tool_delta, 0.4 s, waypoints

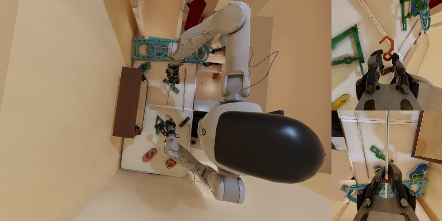R 37 966 287, -12 91 -40, -99 -9 10, 7. L 39 1074 -40, -2 66 75, 64 -57 52, 23. Camera 1189, 0 100 4, 100 0 0

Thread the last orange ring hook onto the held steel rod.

R514504515500500500493 L512499482484513472484
